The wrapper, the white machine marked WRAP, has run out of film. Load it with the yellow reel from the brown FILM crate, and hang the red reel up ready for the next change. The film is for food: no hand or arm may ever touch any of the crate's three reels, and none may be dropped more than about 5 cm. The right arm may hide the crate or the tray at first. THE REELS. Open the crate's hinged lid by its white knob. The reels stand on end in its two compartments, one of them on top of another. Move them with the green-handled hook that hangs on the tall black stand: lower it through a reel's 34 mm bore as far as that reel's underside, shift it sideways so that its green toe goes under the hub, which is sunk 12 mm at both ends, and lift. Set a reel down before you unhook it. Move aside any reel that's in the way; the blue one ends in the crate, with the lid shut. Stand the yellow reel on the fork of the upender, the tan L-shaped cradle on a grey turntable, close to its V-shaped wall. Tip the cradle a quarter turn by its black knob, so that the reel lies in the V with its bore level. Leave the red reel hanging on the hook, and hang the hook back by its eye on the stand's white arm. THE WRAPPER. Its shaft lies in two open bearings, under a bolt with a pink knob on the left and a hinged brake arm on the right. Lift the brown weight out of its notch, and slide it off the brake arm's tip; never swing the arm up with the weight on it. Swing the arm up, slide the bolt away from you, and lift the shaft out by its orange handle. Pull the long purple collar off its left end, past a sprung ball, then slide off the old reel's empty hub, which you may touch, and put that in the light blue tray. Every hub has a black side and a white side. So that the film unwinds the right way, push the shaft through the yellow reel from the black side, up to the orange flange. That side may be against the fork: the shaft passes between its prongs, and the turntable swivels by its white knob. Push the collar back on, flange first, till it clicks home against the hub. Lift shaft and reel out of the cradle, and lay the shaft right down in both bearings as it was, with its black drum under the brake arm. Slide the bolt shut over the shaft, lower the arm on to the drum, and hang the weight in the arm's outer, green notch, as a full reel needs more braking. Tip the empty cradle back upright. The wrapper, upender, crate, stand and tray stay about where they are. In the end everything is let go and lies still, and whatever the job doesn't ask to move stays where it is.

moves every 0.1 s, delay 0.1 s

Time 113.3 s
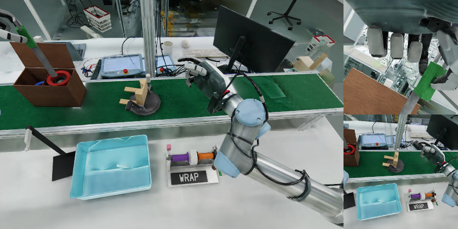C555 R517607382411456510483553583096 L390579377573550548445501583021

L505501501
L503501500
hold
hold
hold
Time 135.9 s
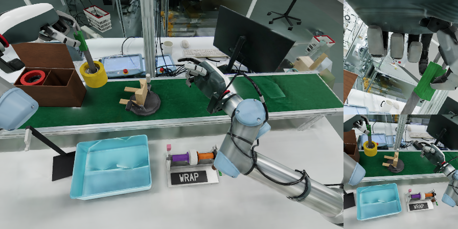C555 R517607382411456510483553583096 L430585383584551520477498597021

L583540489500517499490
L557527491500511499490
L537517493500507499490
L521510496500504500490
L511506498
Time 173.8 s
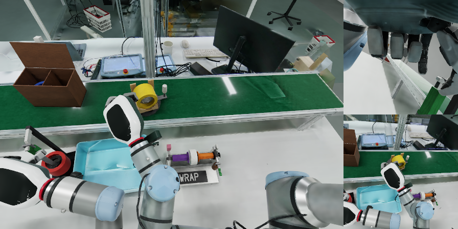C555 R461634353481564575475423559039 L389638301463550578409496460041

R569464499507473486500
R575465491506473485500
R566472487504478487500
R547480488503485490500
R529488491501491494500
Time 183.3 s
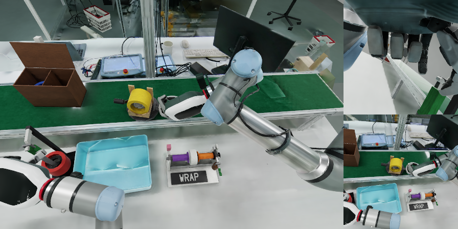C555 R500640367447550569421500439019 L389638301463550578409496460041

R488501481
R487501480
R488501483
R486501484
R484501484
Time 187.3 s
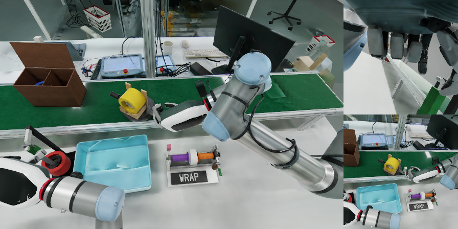C555 R497632350447550569421500439038 L389638301463550578409496460041

hold
hold
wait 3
R499506503498495498500
R498511506496492496500
R498511506496492496500
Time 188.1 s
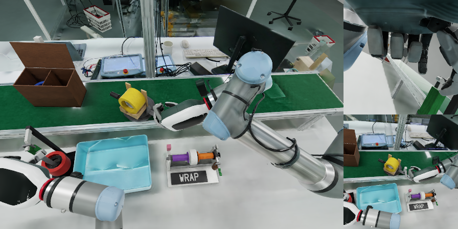C555 R497632351447550568421500438038 L389638301463550578409496460042

R497513508495490496500
R497514509495488495500
R497513508496490496500
R495512509497492497500
R494511509498495498500
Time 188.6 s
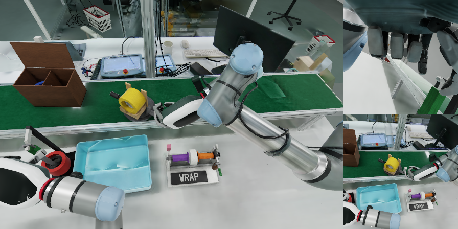C555 R496636353442556559428500430038 L389638301463550578409496460042

R492510509
R491509509
R491508508
R492506507
R492505502
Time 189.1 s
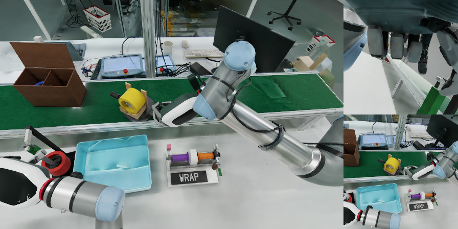C555 R494639356441558557431500428038 L389638301463550578409496460042

R492503498
R492502495
R493502494
R493501494500501500500
R493501494500502500500
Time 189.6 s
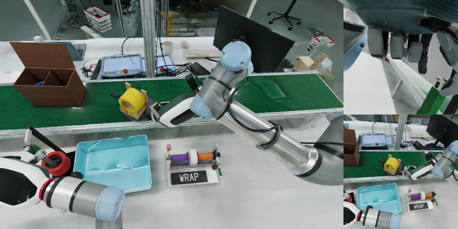C555 R493640356441558557431500428038 L389638301463550578409496460042

R494500494
R494500494500503500500
R495500494500504500500
R495500494500505500500
R495500494500505500500
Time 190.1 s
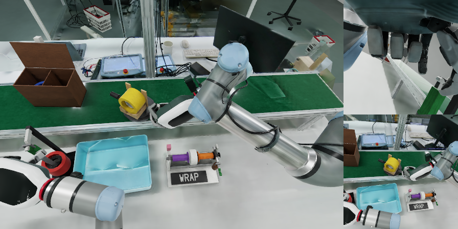C555 R491640355443557559429500430039 L389638301463550578409496460042

R496501494500505500500
R496502494500505500500
R497502495500504500500
R497502495500504500500
R497502496499504500500
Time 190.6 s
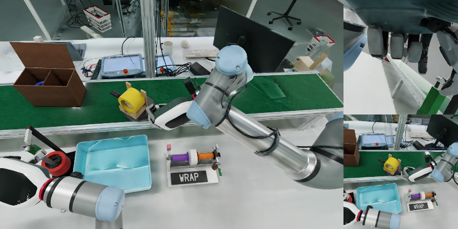C555 R490640354446557562425500434039 L389638301463550578409496460042

R497502495499504500500
R497502495499504500500
R497501495500504500500
R497501495500504500500
R497502495500505500500
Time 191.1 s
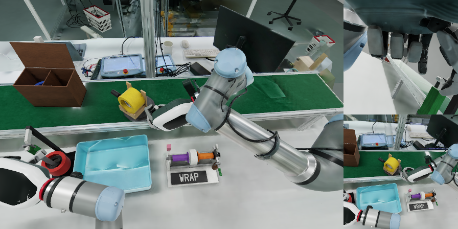C555 R489640353448557564422500437039 L389638301463550578409496460042

R497502496500504500500
R498502496
R499502497
R499502497
R499502498
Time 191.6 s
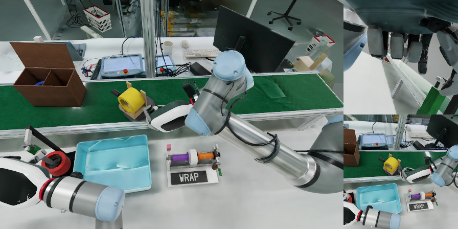C555 R489640352451557566420500440039 L389638301463550578409496460042

R499502498
R500501498
hold
hold
hold
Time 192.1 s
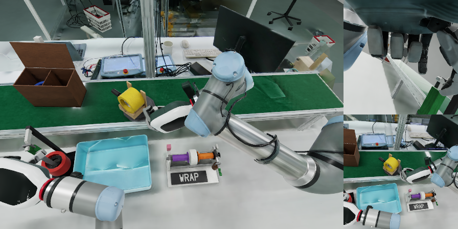C555 R489640352451557566420500440039 L389638301463550578409496460042

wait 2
R497500498500503500500
R495500496500507500500
R492500494500511500500
R490500492500514500500
R490500492500514500500
R491500493500514500500
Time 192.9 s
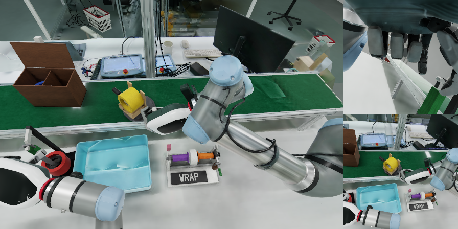C555 R487640350456557569415500447039 L389638301463550578409496460042

R493499495500510500500
R495499497500507500500
R499498499500504500500
R503498502
R505494497
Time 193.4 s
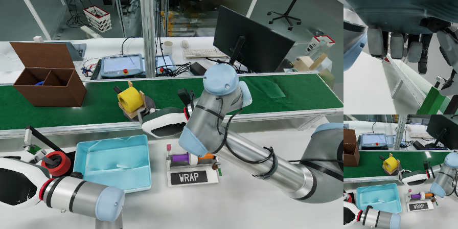C555 R486640349464558573411500455039 L389638301463550578409496460042

R508491492
R512485484
R515479477
R512474480
R509471485
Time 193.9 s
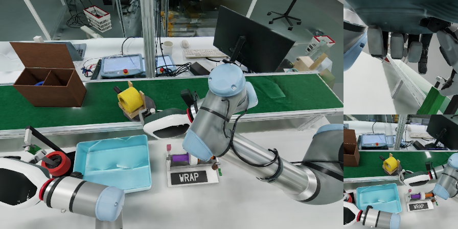C555 R488637345464558573410500456039 L389638301463550578409496460042

R505477491
R503483496
R501488500
R500493501
R500496502
